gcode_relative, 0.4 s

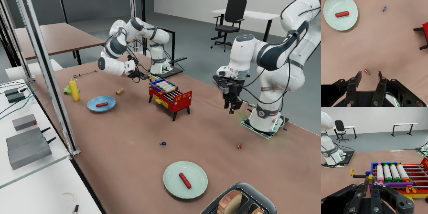R 397 -135 217, -87 1 -50, 4 100 -6, 9. L 331 469 241, 0 0 -100, -41 -91 0, 45. Camera 1126 908 806, -53 -65 -55, -78 63 0

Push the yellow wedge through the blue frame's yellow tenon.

T1 G91 G1 X-0.2 Y0.4 Z0.1 A0.0 B-0.1 C0.2 S0.1
T2 G91 G1 X0.0 Y0.0 Z0.0 A0.0 B0.0 C0.0 S45.0
